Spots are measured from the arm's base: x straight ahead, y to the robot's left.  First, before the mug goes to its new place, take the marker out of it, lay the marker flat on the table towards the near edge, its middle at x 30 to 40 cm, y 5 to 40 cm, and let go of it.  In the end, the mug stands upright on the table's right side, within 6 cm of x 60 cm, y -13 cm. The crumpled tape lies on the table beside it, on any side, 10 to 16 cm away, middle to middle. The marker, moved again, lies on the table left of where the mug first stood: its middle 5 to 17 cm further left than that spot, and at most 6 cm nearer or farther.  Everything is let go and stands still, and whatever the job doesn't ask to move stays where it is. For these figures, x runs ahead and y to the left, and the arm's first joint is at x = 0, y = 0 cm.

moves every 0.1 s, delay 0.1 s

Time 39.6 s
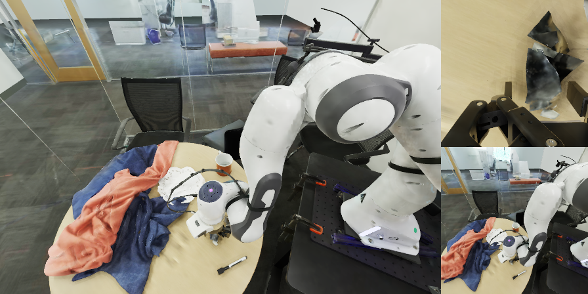C546 R493702313500600500598500480064e551541321

R501498501
R502498500
R502498500
R502498500
R502498500
R502498500
R502498500
R502498500
R502498500
R502498500
R502498500
R502498500
R501498500
R501498500
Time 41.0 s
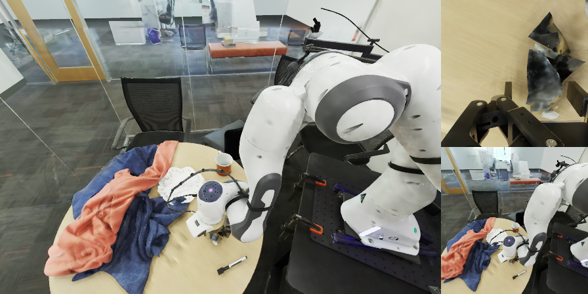C546 R493702313500600500598500480064e551541321

hold
hold
hold
hold
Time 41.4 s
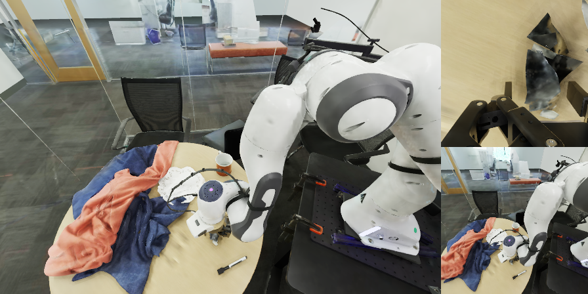C546 R493702313500600500598500480064e551541321

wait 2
R499500499499500500460
R499500499499500500460
R499500499500500500460
R500500500500500500460
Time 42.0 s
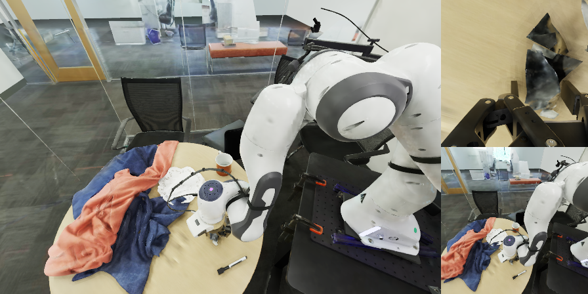C546 R493702313500600500598500479043e551540322

R500501500500500500460
R500501500500500500466
R500501500500500500471
R500501500500500500471
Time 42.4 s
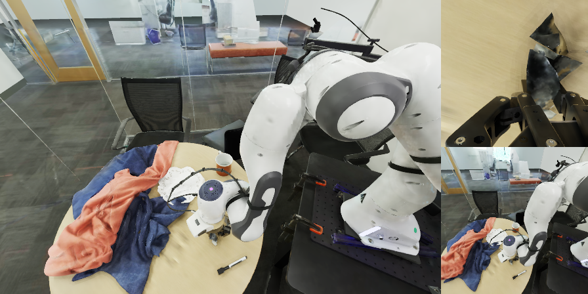C546 R493702313500600500598500479029e551540322

R500501500500500500471
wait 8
R500492500
R500483500
R501466508
R502451516
R507456542500503499490
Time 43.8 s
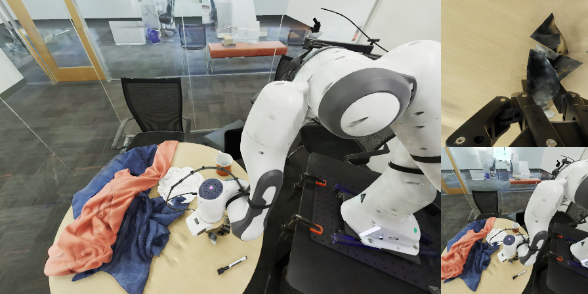C546 R492697314499600500598501479029e553537324

R512467564500505498490
R515482581500507498490
R517493586499507498490
R515499584499507498490
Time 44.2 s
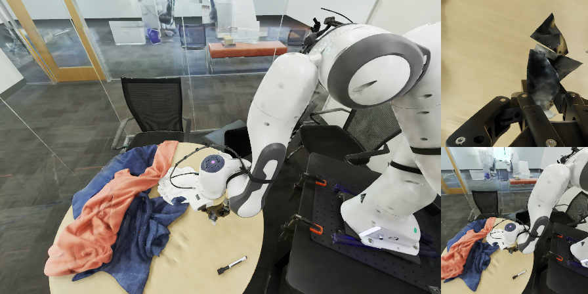C546 R494690336498600501596502471029e559531333

R513501581499507498490
R508507568499506498490
R503514557499505499490
R498523535
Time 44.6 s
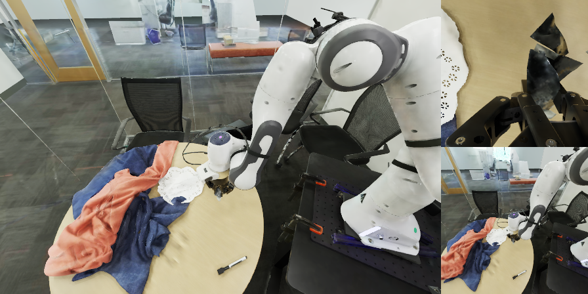C546 R499690360499600501593502463029e562532345

R496531518
R494531506
R492528502
R491522503
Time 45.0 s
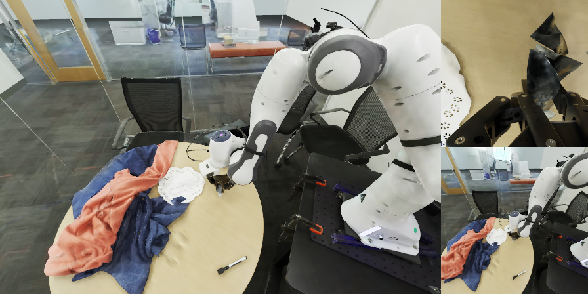C546 R500697364500600500592500461029e562537349

R491518503
R491512504
R492508504
R492505504
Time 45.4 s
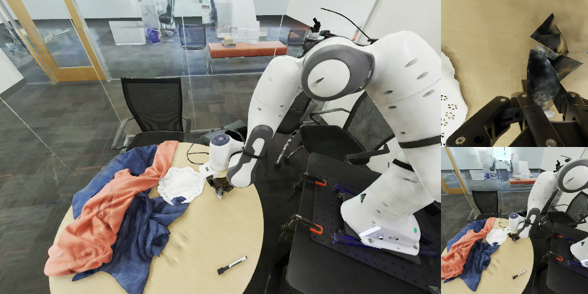C546 R500700364500600499592500461029e560541350

R493504504
R494504504
R494504503
R495504503
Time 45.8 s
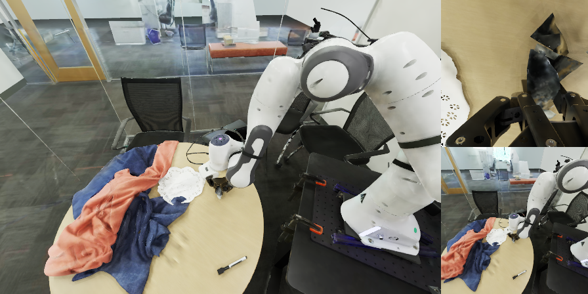C546 R499700364500600500592500462029e560541350

R496503502
R498502501
hold
hold
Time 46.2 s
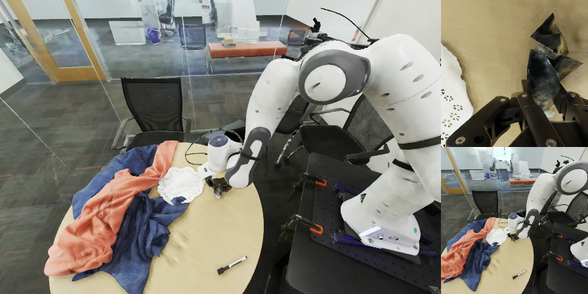C546 R498701365499600500593501463029e559542349

hold
hold
R501500500500500499528
R501500499500500499528
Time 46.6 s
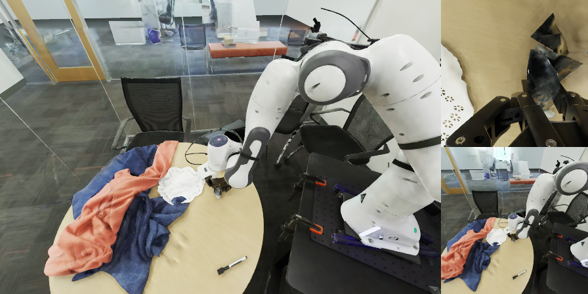C546 R498701365499600500593501463029e559542349

R501500499500500499528
R501499499500500499520
R501499500500500499511
hold
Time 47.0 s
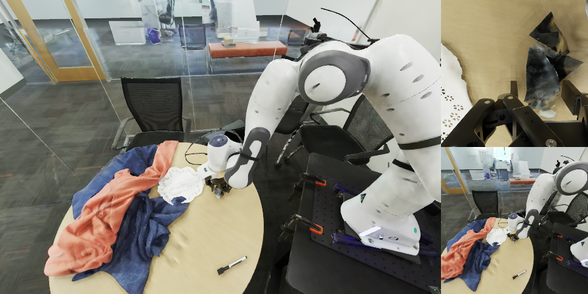C546 R498701364499600500593501463057e559542349

hold
hold
hold
hold
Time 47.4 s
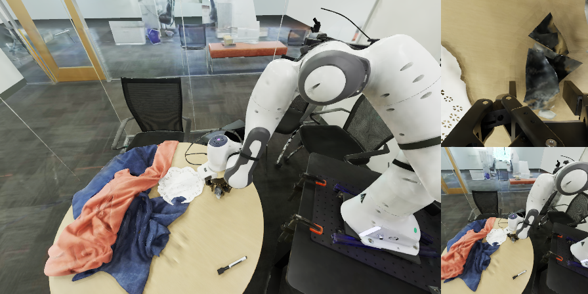C546 R498701365500600500593500463056e559542349

hold
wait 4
R500488500
R500476500
R501454496500505500500
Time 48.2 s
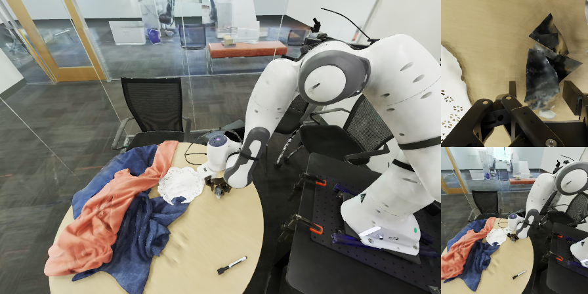C546 R497699365500600501593500463056e560539348

R504436490499510500500
R511443463499516500500
R519457439499520500500
R525477420499522500500
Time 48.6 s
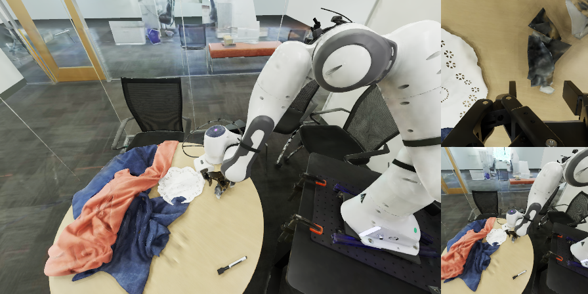C546 R496686360500600500588500453056e562532343

R526491411500523500500
R525497412500524501500
R523499417501524501500
R522498421501525501500
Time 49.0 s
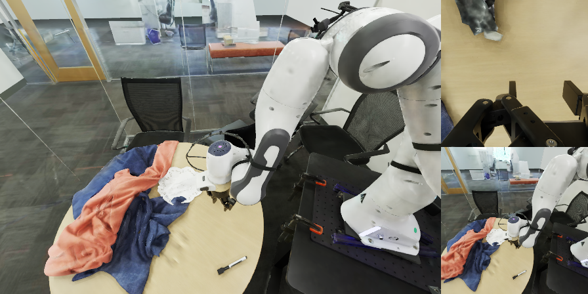C546 R502686328502600499574498433056e561525326

R520497423502525502500
R519497424502525502500
R518497423501525502500
R517497431501523502500
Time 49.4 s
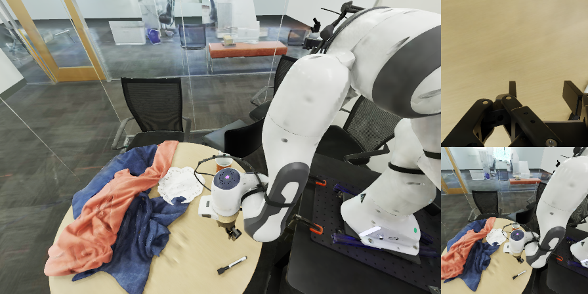C546 R506687305502600499559498419056e560524312

R515497439501521502500
R512497455501517502500
R509497466501514502500
R506496484501510502500
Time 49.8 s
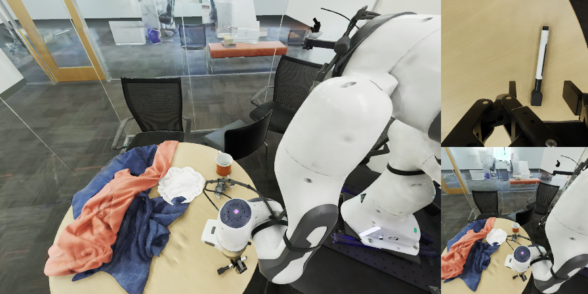C546 R510687286502600499545498411056e561524300

R503496496501507502500
R501496503500505502500
R501496505500504502500
R501496504500503502500
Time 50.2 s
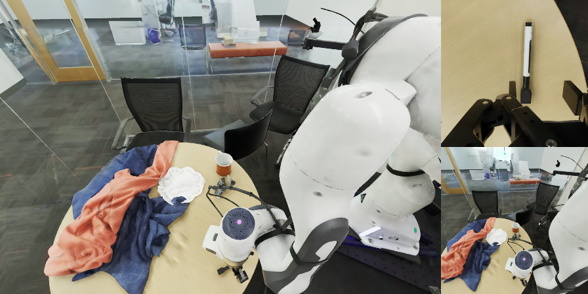C546 R511687285502600500542499409056e562524297

R501496503500503502500
R502496502
R503497502
R502498501
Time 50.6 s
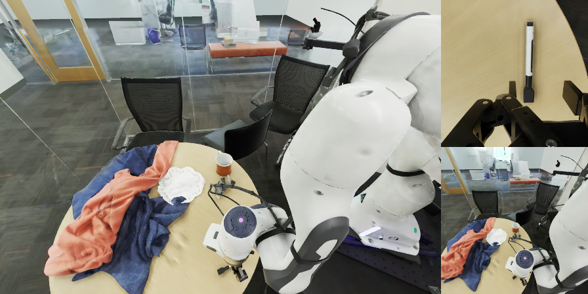C546 R511687285501600500540500408056e562524297

hold
hold
hold
hold
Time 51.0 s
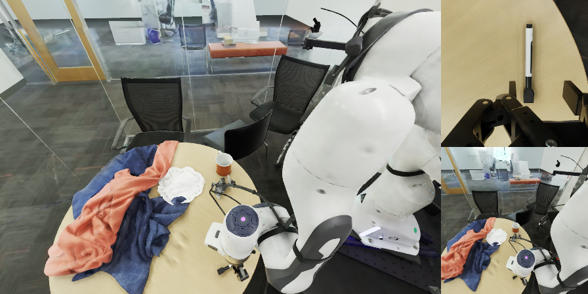C546 R511686285500600500539500408056e563523297

hold
R499514501500499500486
R498528501500499500486
R497537502500498500489
R496544501
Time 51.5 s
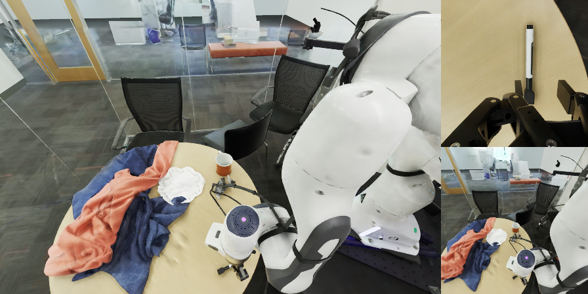C546 R512689286500600500539500408042e561525297

R493541500
R492537499
R491530498
R491524498
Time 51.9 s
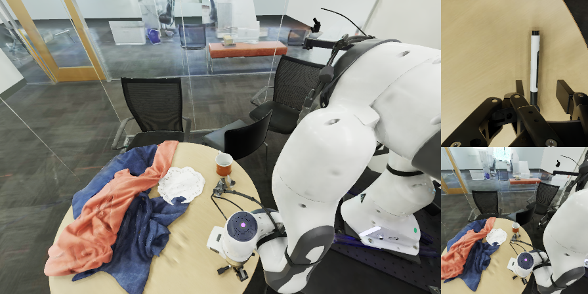C546 R512698287500600501540500408042e557532296

R492520498
R493517498
R494514498
R494512498
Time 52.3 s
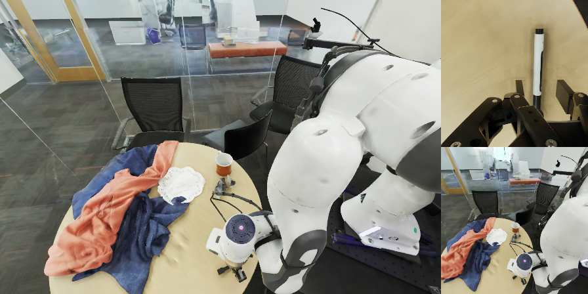C546 R511700287500600501540500408042e555535296

R495511498
R495510498
R496509498
R497507498
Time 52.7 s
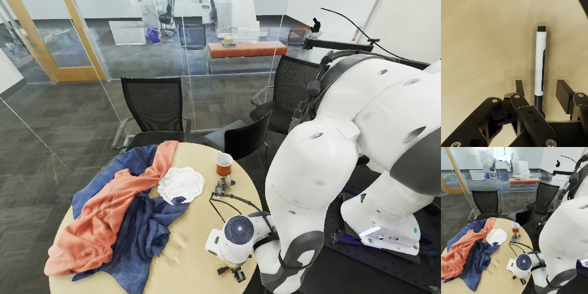C546 R510702287500600500540500408042e554536296

R498504499
hold
hold
R501498500
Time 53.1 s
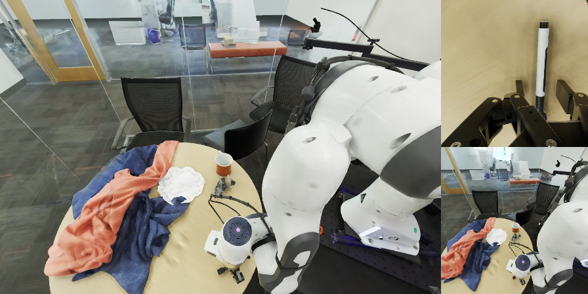C546 R510704286500600500541500409042e553538296

R501498500
R501498500
R501498500
R501498501
R501498501
R501498501
R501498500
R501498500
R501498500
R501498500
R501498500
R501498500
R502498500
R502499500
R502499500
hold
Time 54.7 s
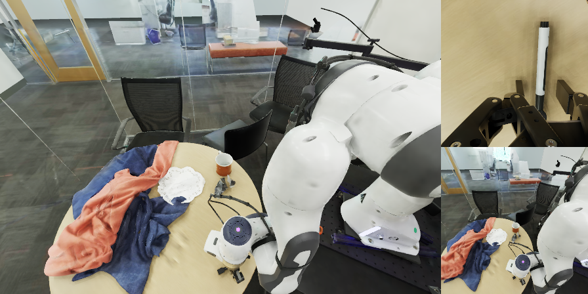C546 R510703286500600500541500409042e553538296

hold
hold
hold
R500500500500499500460
R500500500500499500460
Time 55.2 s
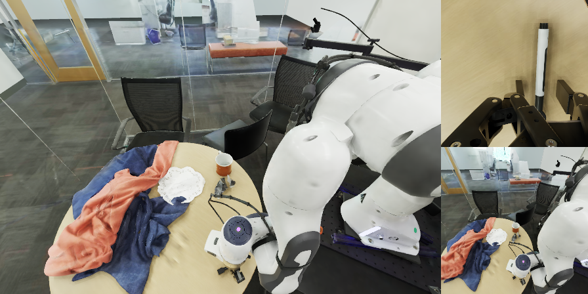C546 R510703286500600500541500409035e554538296

R500500500500499500461
R500500500500500500471
R500500500500500500479
R500500500500500500488
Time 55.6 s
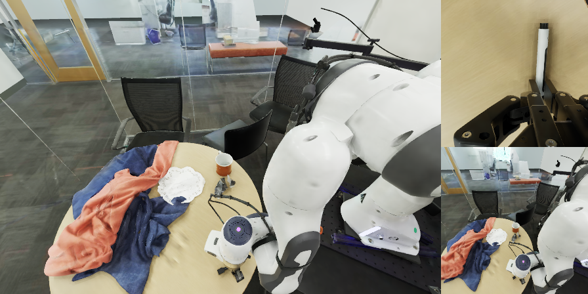C546 R510703286500600500541500409009e554537296

R500500500500500500491
R500500500500500500491
R500500500500500500491
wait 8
R500492500
R500483500
R489470500
R479459500
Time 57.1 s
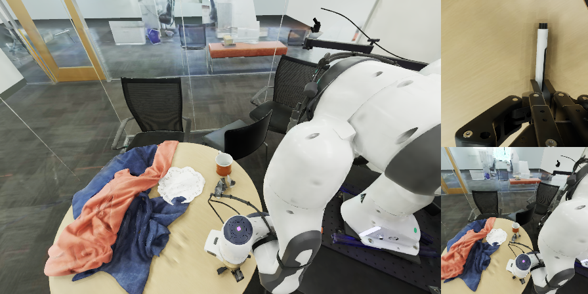C546 R509700286499600500542500409009e555535297

R456466500
R436476501
R420490501
R411501502
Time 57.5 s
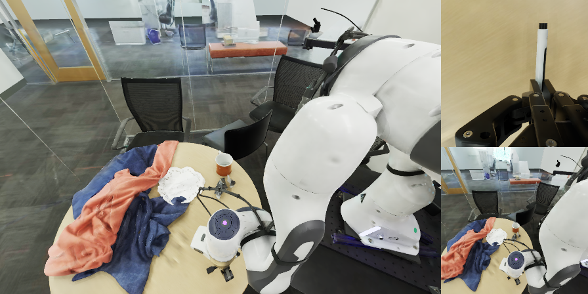C546 R495689285499600499541499409009e557531298

R408509502
R406515501
R416525501
R425532501
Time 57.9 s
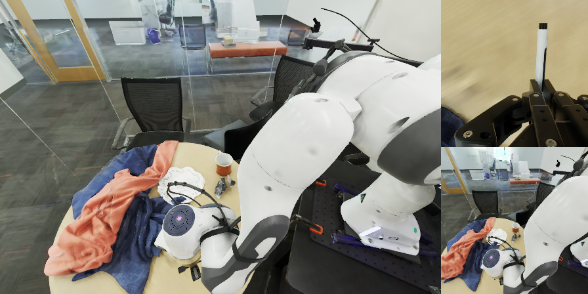C546 R470686284500600498541499409009e552539299

R447541502
R465546502
R479544503
R487538503
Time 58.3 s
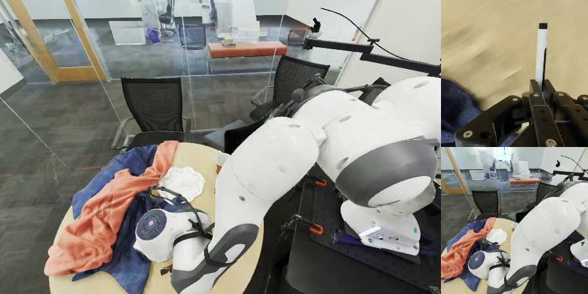C546 R460694284500600498541498409009e548551300

R490530503
R491523503
R491517504
R493513504
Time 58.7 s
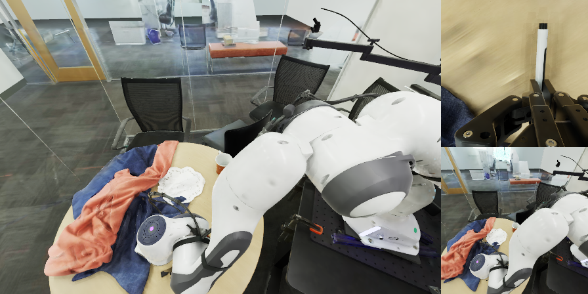C546 R458700284500600498541498409009e546557299

R494511504
R495510504
R496510504
R496511504
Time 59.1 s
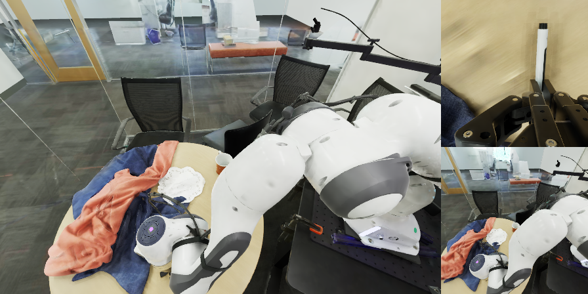C546 R458700284500600499541499409009e546559299

R496510504
R497507503
R498504501
hold
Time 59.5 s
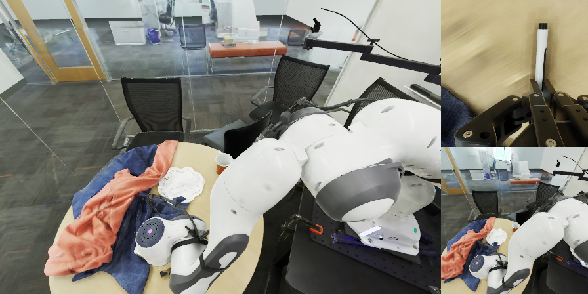C546 R457703285500600500542500409009e546561299

hold
R500498500
hold
hold
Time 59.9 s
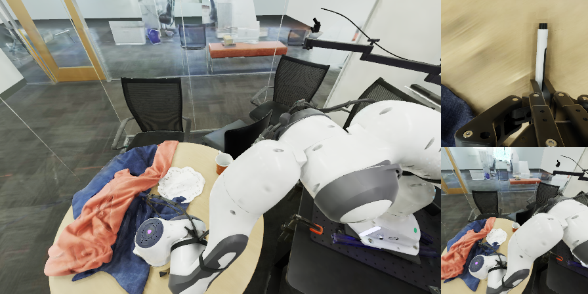C546 R457703285500600500542500409009e545562299

hold
hold
hold
hold
hold
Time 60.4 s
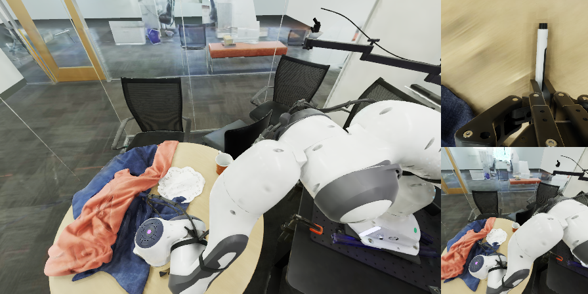C546 R457703285500600500541500409009e545562299

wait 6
R502499500500500500540
R502499500500500500540
R502499500500500500540
R501499500500500500540
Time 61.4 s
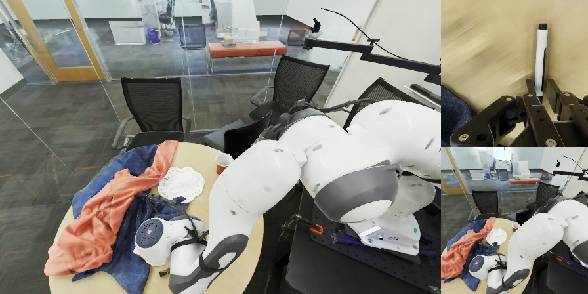C546 R457703285500600500541500409028e545562299

R501498500500500500540
R501498500500500500540
R500498500500500500540
R500499500500500500535
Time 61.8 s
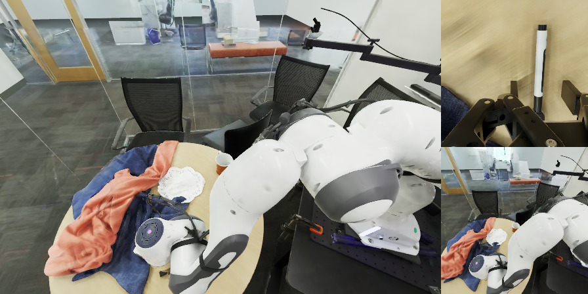C546 R457702285500600500541500409062e546562299

R500500500500500500526
R500501500500500500518
R500501500500500500510
hold
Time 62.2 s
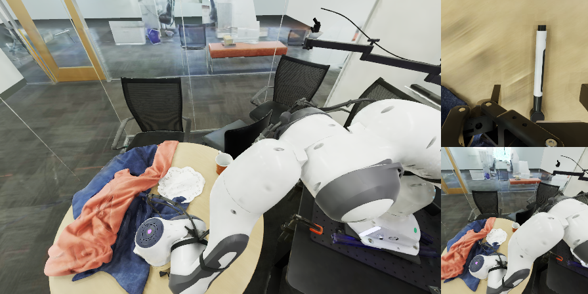C546 R457702285500600500541500409088e546561299

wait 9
R499493499
R499485499
R500469500
R501455500
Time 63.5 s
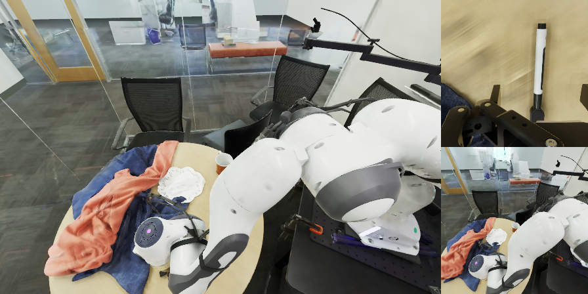C546 R456699284499600500541500409088e546557299

R504440500
R507429501
R509431502
R511437502
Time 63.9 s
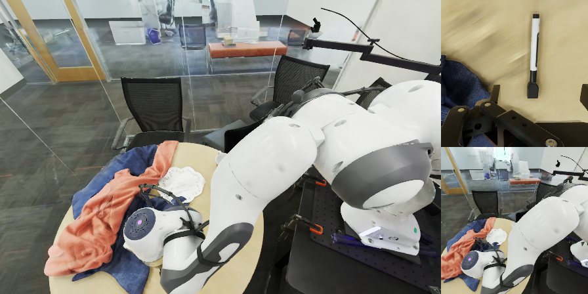C546 R454683284499600500541500409088e549548300

R511459502
R511479503
R510494502
R508501502
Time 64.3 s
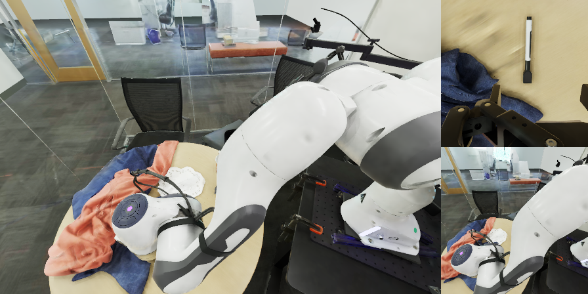C546 R456672284500600500541500409088e552539300

R505502502
R502500501
hold
R499498501
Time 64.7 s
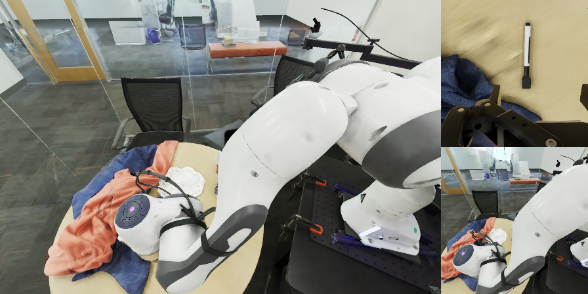C546 R457673285501600500541500409088e552539300

R500498500
hold
hold
hold
hold
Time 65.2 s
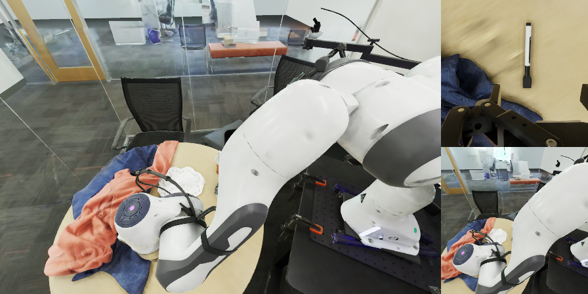C546 R457672285500600500541500409088e552539300

hold
hold
hold
hold
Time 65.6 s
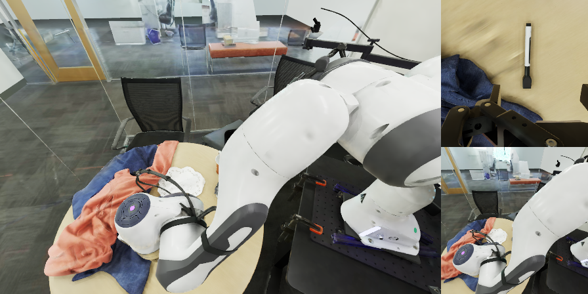C546 R457672285501600500541500409088e552539300

hold
hold
hold
hold
